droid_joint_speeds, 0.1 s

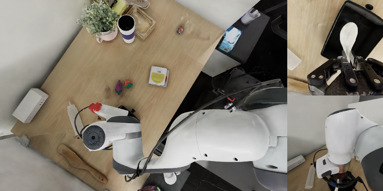R joints 16 43 16 -90 -10 131 -72, 608 355 107, -2 5 -100, -96 -27 1, 17. Camera 537 194 902, 4 -7 -100, -86 -51 0

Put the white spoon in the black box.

[-0.02, 0.00, 0.02, -0.01, 0.01, 0.00, -0.04, 1.00]
